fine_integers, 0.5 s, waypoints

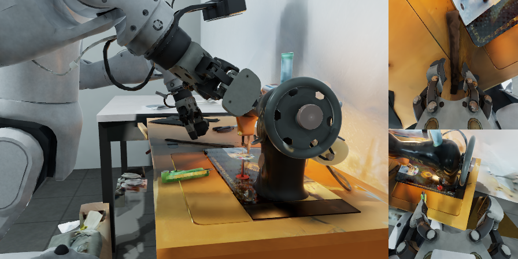R 348 -347 176, 77 21 -61, 27 -96 0, 121. L 375 101 30, 33 -22 -92, -56 -83 -1, 37. Camera 215 -792 222, 16 97 -19, 99 -17 0
34802,-34694,17574,-26862,-3620,-13316,12060,37456,10066,3043,28414,-8690,5894,3663

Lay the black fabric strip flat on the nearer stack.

34802,-34694,17574,-26862,-3620,-13316,12060,37257,10071,1342,28392,-8821,5704,0
